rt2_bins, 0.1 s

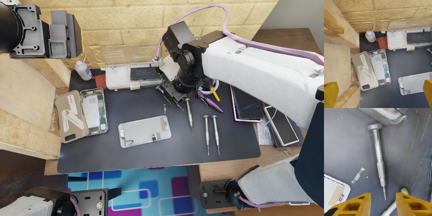R 292 -90 63, 12 11 -99, 60 -80 -1, 27. L 279 171 319, 49 0 -87, -2 -100 -1, 94. Camera 52 -4 570, 36 -7 -93, -8 -100 4

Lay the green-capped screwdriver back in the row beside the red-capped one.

0 122 125 128 128 129 114 179 128 128 128 128 128 128 0
